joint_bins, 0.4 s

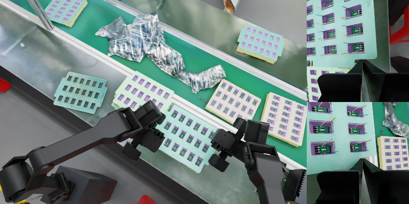R joints 11 95 74 -42 -15 -65, 382 -183 132, 38 34 -86, 92 -24 31, 0. L joints -36 95 76 -48 10 69, 296 56 131, 20 -36 -91, -93 23 -30, 0. Camera 141 3 855, 36 13 -92, 37 -93 2

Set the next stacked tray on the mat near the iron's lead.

119 119 116 128 128 120 0 114 131 127 134 121 115 0
